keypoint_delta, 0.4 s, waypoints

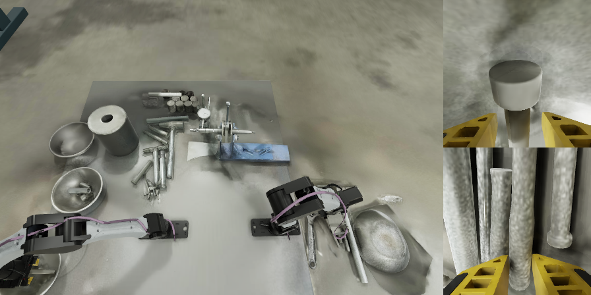R 487 949 263, 40 91 7, -90 41 -17, 19. L -665 938 38, -8 100 0, 2 0 100, 35. Camera 969, 2 85 52, 100 -2 0

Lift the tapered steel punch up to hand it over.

R494487498483508496518493502 L500500500500500500500500500
